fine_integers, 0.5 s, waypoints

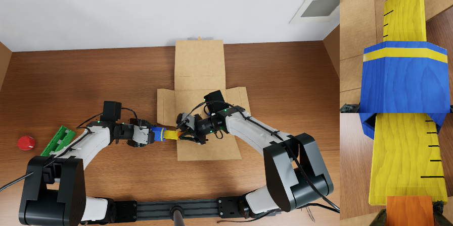R 260 -30 75, -10 78 -62, 89 -22 -41, 20. L 276 84 66, 9 -80 -60, -94 14 -32, 53. Camera 68 20 797, 37 -1 -93, -4 -100 -1
26032,-2988,7537,-19221,-12446,-4779,1987,27577,8387,6603,14572,-19910,10699,5266

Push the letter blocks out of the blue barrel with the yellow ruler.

26792,581,7406,-18976,-12188,-4621,1568,27277,8373,6456,14512,-19999,10564,1294
